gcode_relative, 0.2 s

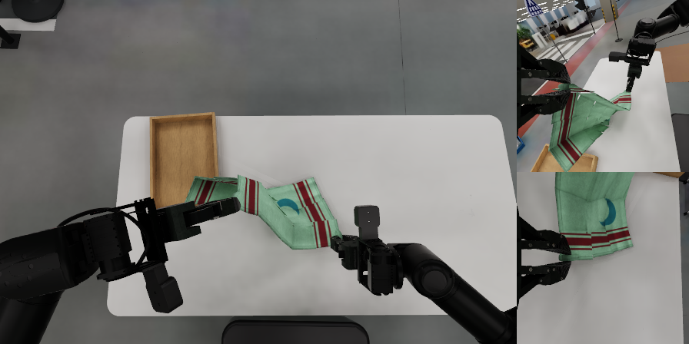R 425 -71 78, 33 11 -94, 9 -99 -8, 12. L 461 200 393, 35 -64 -68, -1 73 -69, 12. Camera 338 150 1099, 26 1 -97, 2 -100 0

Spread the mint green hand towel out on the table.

T1 G91 G1 X16.4 Y-23.8 Z34.2 A2.4 B1.1 C-0.3 S0.0
T2 G91 G1 X12.2 Y-1.7 Z-6.7 A3.5 B1.0 C-0.3 S0.0
